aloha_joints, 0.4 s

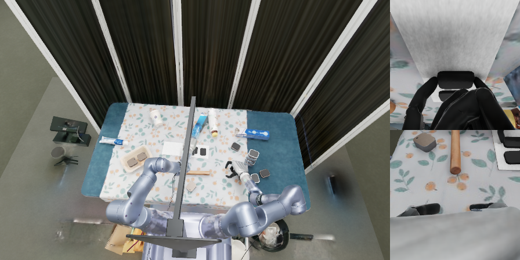R joints 25 -79 11 -92 -70 43 0, 351 -208 48, -7 76 -64, 100 5 -5, 44, tips -14 90 125, -25 127 141, -30 80 93, -38 85 71, -52 85 59. L joints -96 -116 3 -46 -20 47 44, 499 4 13, -2 -50 -87, 100 -4 0, 50, tips 23 88 123, 42 130 138, 34 78 80, 43 82 63, 56 84 49. Camera -140 -34 1329, 52 3 -86, 7 -100 1
[-1.671, -2.033, 0.051, -0.806, -0.352, 0.814, 0.773, 0.50, 0.023, 0.088, 0.123, 0.042, 0.130, 0.138, 0.034, 0.078, 0.080, 0.043, 0.082, 0.063, 0.056, 0.084, 0.049, 0.432, -1.380, 0.200, -1.607, -1.215, 0.744, 0.006, 0.44, -0.014, 0.090, 0.125, -0.025, 0.127, 0.141, -0.030, 0.080, 0.093, -0.038, 0.085, 0.071, -0.052, 0.085, 0.059]

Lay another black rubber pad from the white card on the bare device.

[-1.684, -1.851, 0.075, -1.153, -0.207, 0.913, 0.667, 0.35, 0.023, 0.087, 0.123, 0.042, 0.131, 0.138, 0.034, 0.078, 0.080, 0.043, 0.082, 0.063, 0.056, 0.084, 0.049, 0.432, -1.380, 0.200, -1.607, -1.215, 0.744, 0.006, 0.42, -0.014, 0.090, 0.125, -0.025, 0.127, 0.141, -0.030, 0.080, 0.093, -0.038, 0.085, 0.071, -0.052, 0.085, 0.059]
